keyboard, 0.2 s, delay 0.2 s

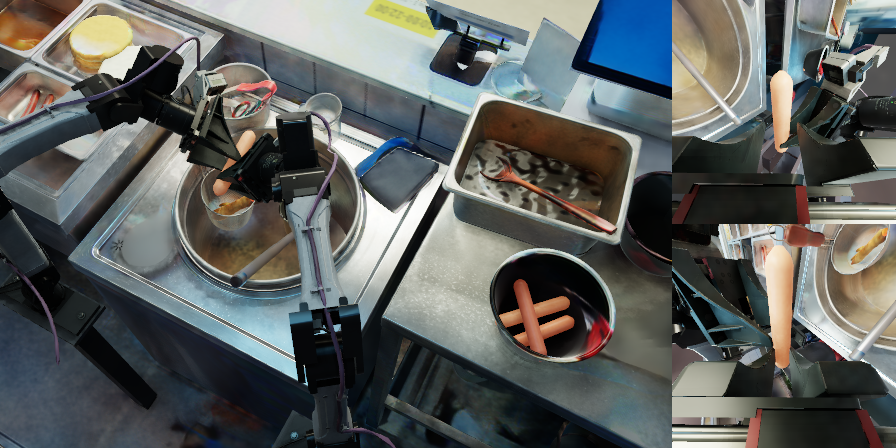R -195 920 636, -69 51 52, 49 85 -19, 20. L -195 919 676, 85 50 -13, 48 -86 -16, 50. Camera 1218, 0 86 51, 100 0 0

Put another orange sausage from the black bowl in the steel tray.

R> f1 s1 x19
